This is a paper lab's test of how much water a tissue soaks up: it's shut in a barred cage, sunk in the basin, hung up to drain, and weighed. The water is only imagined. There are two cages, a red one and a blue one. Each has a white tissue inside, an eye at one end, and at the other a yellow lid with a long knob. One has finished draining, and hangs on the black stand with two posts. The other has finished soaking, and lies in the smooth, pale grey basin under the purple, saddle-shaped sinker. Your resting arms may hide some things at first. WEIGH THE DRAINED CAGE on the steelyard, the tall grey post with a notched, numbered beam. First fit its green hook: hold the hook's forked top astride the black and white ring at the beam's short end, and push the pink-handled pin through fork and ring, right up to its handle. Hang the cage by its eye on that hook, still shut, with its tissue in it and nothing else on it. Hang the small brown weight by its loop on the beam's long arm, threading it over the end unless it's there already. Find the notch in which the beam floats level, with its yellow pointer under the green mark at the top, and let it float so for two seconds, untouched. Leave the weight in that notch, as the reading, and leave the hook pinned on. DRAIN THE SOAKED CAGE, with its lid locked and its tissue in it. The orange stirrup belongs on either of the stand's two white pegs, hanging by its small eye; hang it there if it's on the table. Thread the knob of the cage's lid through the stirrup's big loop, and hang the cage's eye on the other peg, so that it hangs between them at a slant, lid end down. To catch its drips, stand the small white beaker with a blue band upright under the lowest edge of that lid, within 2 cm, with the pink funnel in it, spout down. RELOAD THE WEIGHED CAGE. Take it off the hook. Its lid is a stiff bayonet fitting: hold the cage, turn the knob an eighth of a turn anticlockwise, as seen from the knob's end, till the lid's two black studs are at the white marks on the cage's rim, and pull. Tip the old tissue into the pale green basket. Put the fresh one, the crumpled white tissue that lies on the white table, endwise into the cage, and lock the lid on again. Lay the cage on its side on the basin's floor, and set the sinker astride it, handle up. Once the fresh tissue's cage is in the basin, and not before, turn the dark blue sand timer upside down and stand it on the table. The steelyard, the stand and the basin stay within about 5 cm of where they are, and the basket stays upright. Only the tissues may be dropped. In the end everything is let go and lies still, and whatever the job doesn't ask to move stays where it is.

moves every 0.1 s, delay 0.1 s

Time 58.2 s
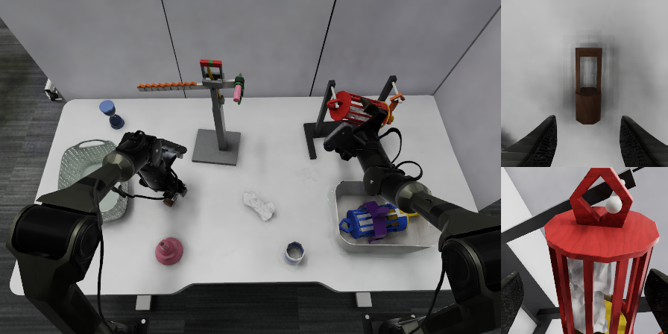C562 R559669373494532594541415532093 L442701333500600499589500454046

R498491515504500499500
R499491513504500499500
R499492509504499499500
R499491507504499499500
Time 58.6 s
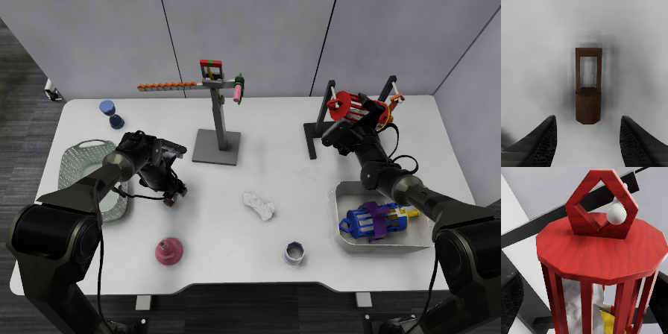C562 R558670376493532594541414532093 L442701333500600499589500454046

R499490506504500500495
R499489506504500500495
R499489505504500499493
R499490505503500499495
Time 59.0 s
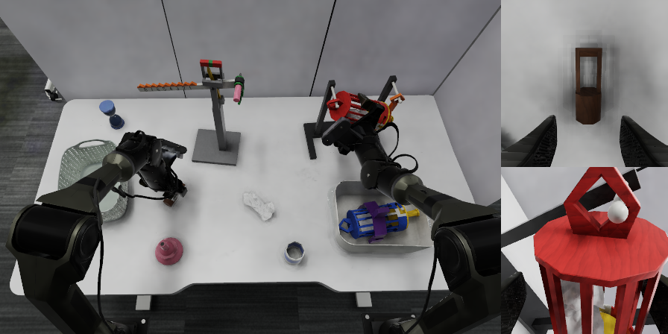C562 R558669377494531595541414531087 L442701333500600499589500454046

R499491504503500499460
R500494503502500500460
R499498500501500500460
R499500499500500500460
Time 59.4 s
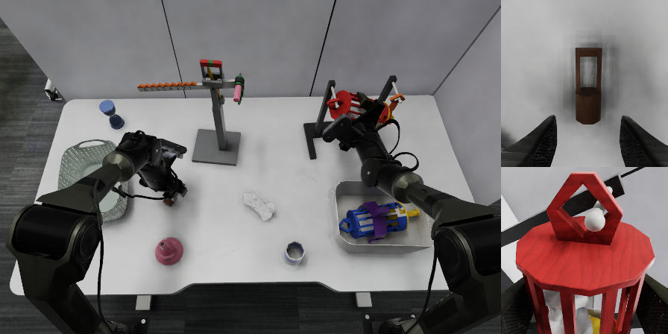C562 R559667378494529596540413529070 L442701333500600499589500454046

R499500500500499500460
R500497500500499501490
R502492500
R502493499
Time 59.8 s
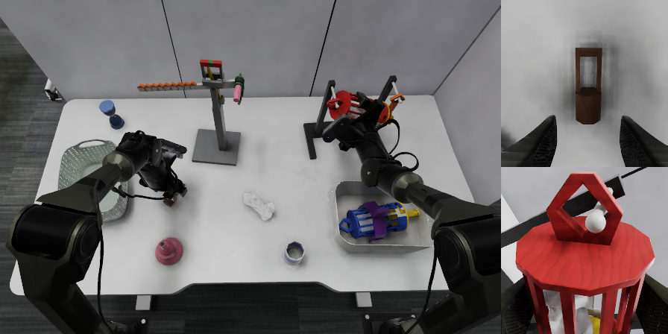C562 R559667378493529596540413529070 L442701333500600499589500454046

R501494499
R501494499
R501494499
R501494499
R501494499
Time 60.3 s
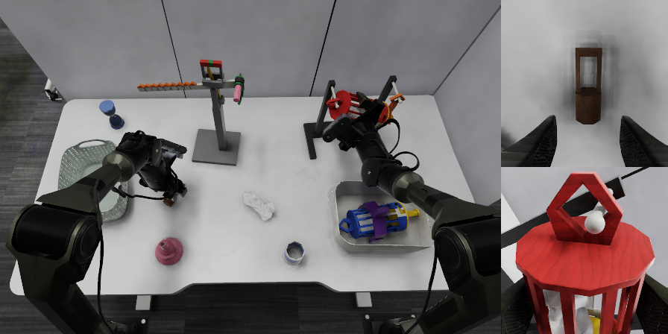C562 R558667378493529595541414530070 L442701333500600499589500454046

R501495500
R501495500
R500496501
R500496501
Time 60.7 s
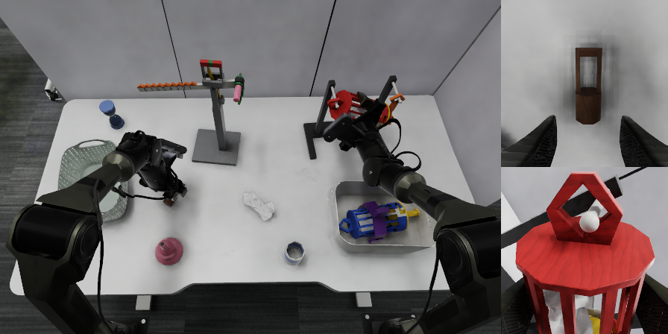C562 R559666378493530595541414530070 L442701333500600499589500454046

R500498501
hold
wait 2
R502499499502500500490
R504499498505500499490
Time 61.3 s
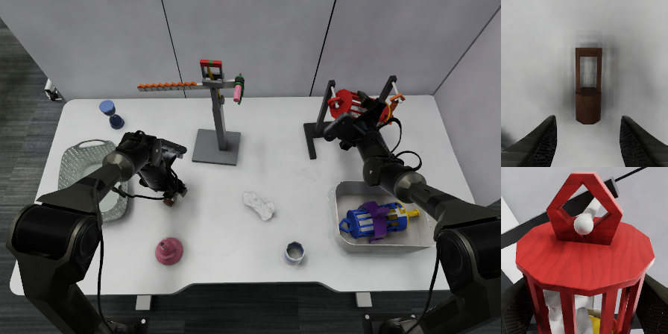C562 R559666378493529595541414530070 L442701333500600499589500454047

R504499494505495499490
R503502489503490499490
R501505486501487499490
R499505485501486499490
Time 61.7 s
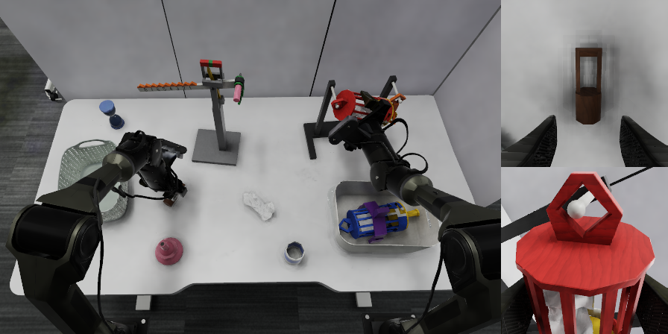C562 R560665376483525595536412529070 L442701333500600499589500454047

R496509489503492494490
R494513492506497489490
R494515495508501486490
R494520497508503484490
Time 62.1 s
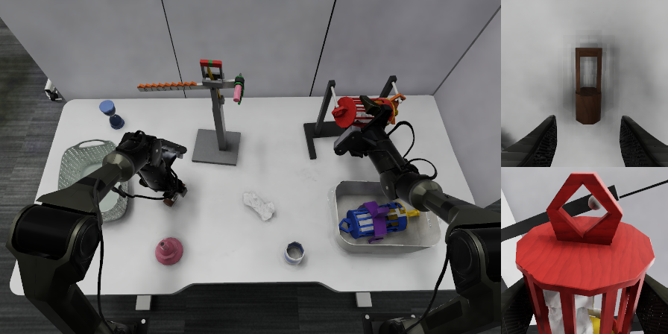C562 R559666374481520596526407524070 L442701333500600499589500454047

R495522498506504485490
R496521499505504487490
R497519499504504489490
R498515498502503493490
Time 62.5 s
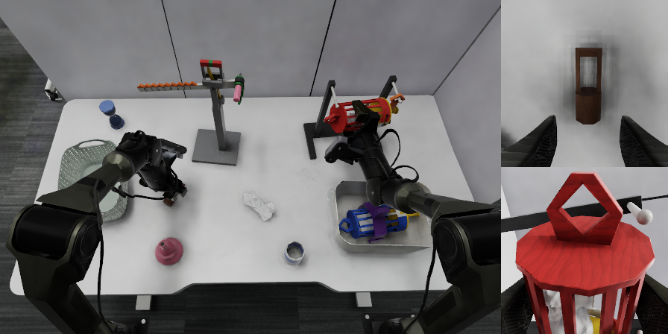C562 R558670374486514598510402515070 L442701333500600499589500454047

R499515498502503494490
R498516498502503493490
R497517498503503491490
R498517497502503492490
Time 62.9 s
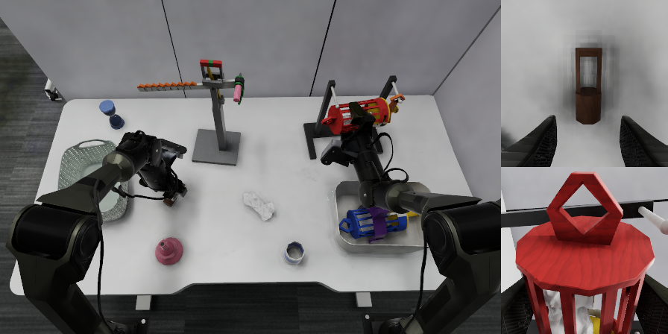C562 R557672375490510599503401511070 L442701333500600499589500454047

R499514496500502495490
R500511496
R500510497
R500510497
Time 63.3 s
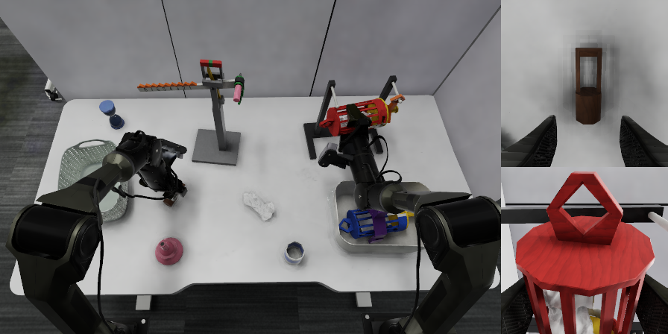C562 R557673375491509599500400510070 L442701333500600499589500454047

R499510496
R499508497
R499506498
R500503499
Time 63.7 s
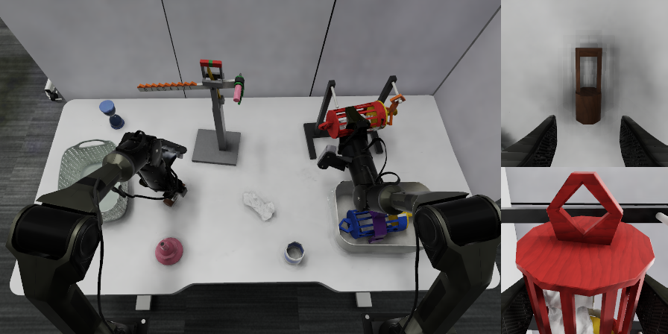C562 R557675374491511599500401511070 L442701333500600499589500454047

hold
hold
hold
R496500499500501500490
R492501498500502501490
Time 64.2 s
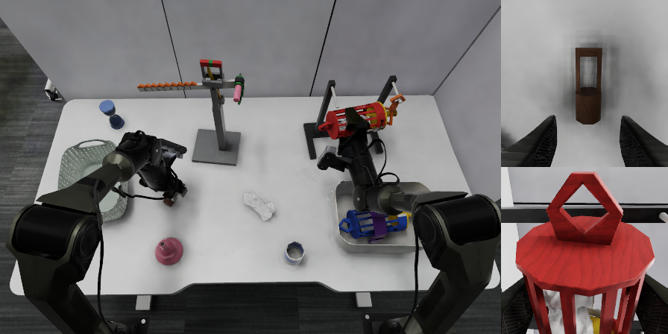C562 R557675374492511599500401511070 L442701333500600499589500454047

R488501497
R487500497
R486499497
R487499497
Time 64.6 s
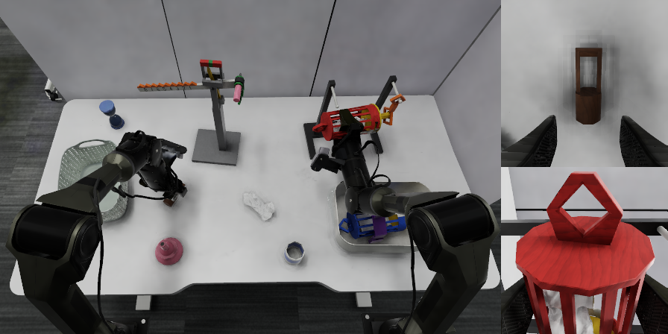C562 R552675372493511599501401511070 L442701333500600499589500454047

R488499498
R493499500
R494498500
R493497500
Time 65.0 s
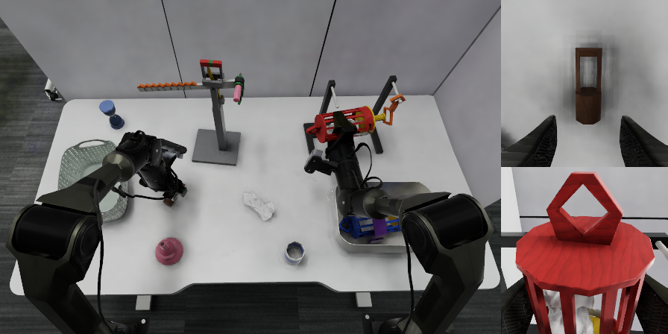C562 R549676371493512599500401512070 L442701333500600499589500454047

R491497500
R491496500
R492496501
R495496502
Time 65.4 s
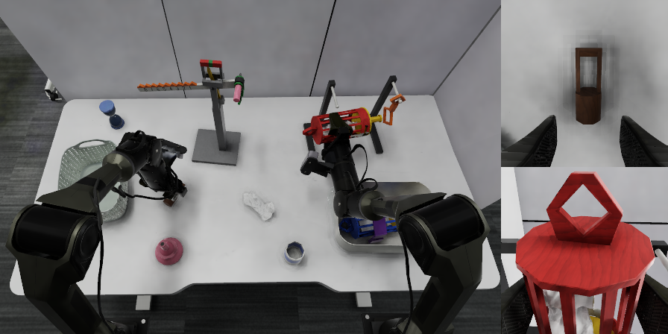C562 R546676370493512599500401512070 L442701333500600499589500454047

R497496503
R498495503
R498494503
R498494504
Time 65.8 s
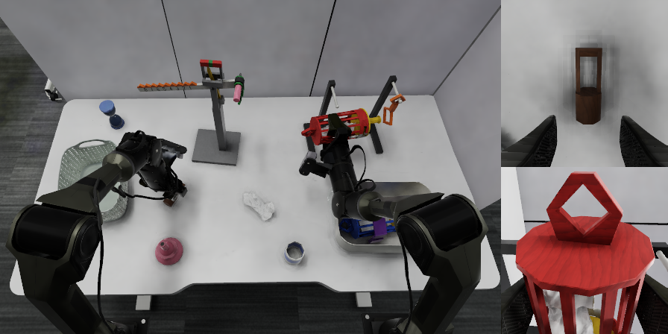C562 R546676370494512599500401512070 L442701333500600499589500454047

R499494504
R499495503
R500498501
hold
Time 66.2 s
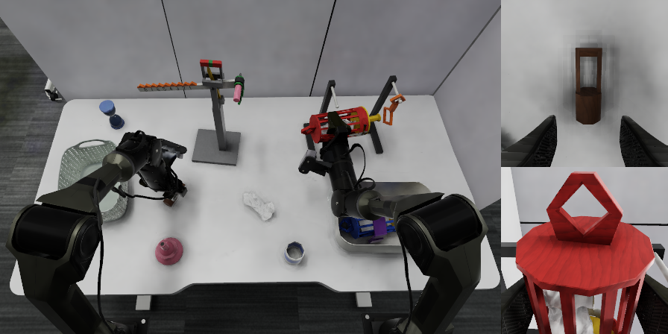C562 R546675371493511599501401511070 L442701333500600499589500454047

hold
R500500487
R500501473499500501490
R491500470497499509490
R482497475495499516490
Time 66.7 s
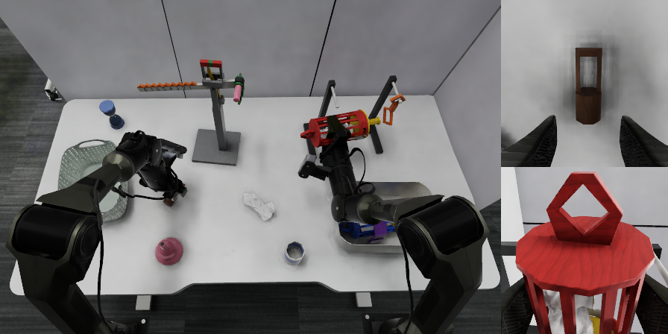C562 R545676365492512599501401512070 L442701333500600499589500454047

R475494485494498522490
R471496490492497524490
R470498494491497524490
R468496496491497524490
